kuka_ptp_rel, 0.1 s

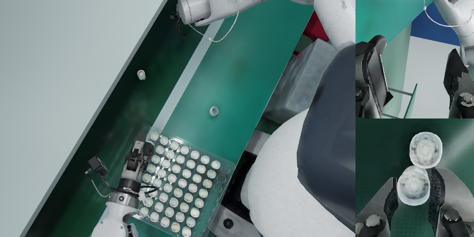R joints -1 -44 -28 -70 59 49 -3, 532 -423 46, 37 -34 -87, -67 -74 0, 26. L joints 21 -22 -1 -110 -67 -8 -29, 384 84 273, 26 -93 -25, 15 -22 96, 46. Camera 266 103 1011, 9 -16 -98, -88 -48 0

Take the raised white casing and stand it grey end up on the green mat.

R: PTP_REL {A1 2.40, A2 2.63, A3 0.46, A4 -4.15, A5 0.18, A6 1.33, A7 0.15}
R: GRIP(0.0)
L: PTP_REL {A1 0.22, A2 -0.83, A3 0.21, A4 -0.09, A5 0.36, A6 0.06, A7 0.91}
L: GRIP(47.1)
